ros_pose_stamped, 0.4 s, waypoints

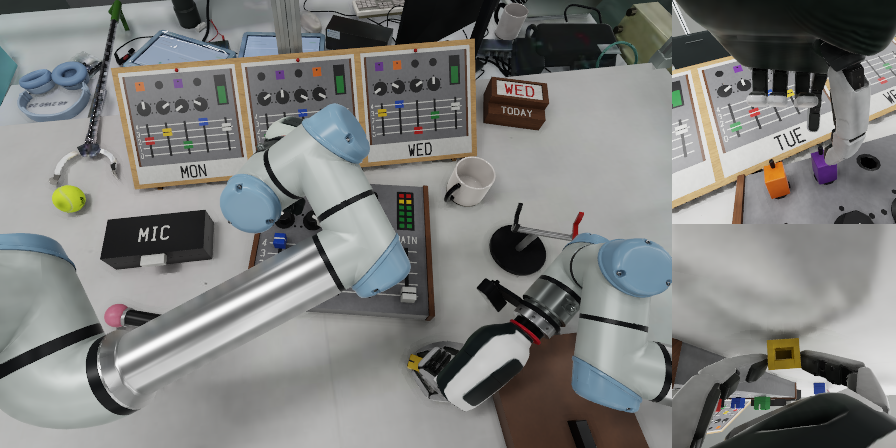R 220 -169 22, 39 66 -64, -86 51 0, 25, tips 26 108 204, 29 146 205, 11 102 144, -14 105 142, -31 108 141. L 622 -11 106, 0 1 -100, 98 -19 0, 46, tips -31 93 214, -34 152 215, -14 98 148, 10 103 143, 26 109 141. Camera 157 -4 779, 46 -5 -89, -12 -99 0
right_pose: {position: {x: 0.2200, y: -0.1689, z: 0.0222}, orientation: {x: -0.451, y: 0.785, z: 0.209, w: 0.368}}
right_gripper: {position: 0.0246}
right_thumb: {thumb_x: 0.0257, thumb_y: 0.1080, thumb_z: 0.2036}
right_index: {index_x: 0.0292, index_y: 0.1461, index_z: 0.2047}
right_middle: {middle_x: 0.0109, middle_y: 0.1022, middle_z: 0.1441}
right_ring: {ring_x: -0.0140, ring_y: 0.1046, ring_z: 0.1422}
right_little: {little_x: -0.0314, little_y: 0.1079, little_z: 0.1413}
left_pose: {position: {x: 0.6221, y: -0.0106, z: 0.1064}, orientation: {x: -0.772, y: -0.636, z: -0.002, w: 0.003}}
left_gripper: {position: 0.0461}
left_thumb: {thumb_x: -0.0309, thumb_y: 0.0928, thumb_z: 0.2135}
left_index: {index_x: -0.0336, index_y: 0.1516, index_z: 0.2147}
left_middle: {middle_x: -0.0145, middle_y: 0.0978, middle_z: 0.1479}
left_ring: {ring_x: 0.0097, ring_y: 0.1034, ring_z: 0.1433}
left_little: {little_x: 0.0264, little_y: 0.1087, little_z: 0.1407}

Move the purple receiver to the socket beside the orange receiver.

right_pose: {position: {x: 0.2202, y: -0.1685, z: 0.0205}, orientation: {x: -0.452, y: 0.785, z: 0.211, w: 0.367}}
right_gripper: {position: 0.0448}
right_thumb: {thumb_x: 0.0269, thumb_y: 0.1050, thumb_z: 0.2052}
right_index: {index_x: 0.0298, index_y: 0.1536, index_z: 0.2068}
left_pose: {position: {x: 0.6214, y: -0.0108, z: 0.1058}, orientation: {x: -0.771, y: -0.637, z: -0.003, w: 0.000}}
left_gripper: {position: 0.0526}
left_thumb: {thumb_x: -0.0307, thumb_y: 0.0935, thumb_z: 0.2132}
left_index: {index_x: -0.0334, index_y: 0.1505, index_z: 0.2145}
left_little: {little_x: 0.0264, little_y: 0.1087, little_z: 0.1406}
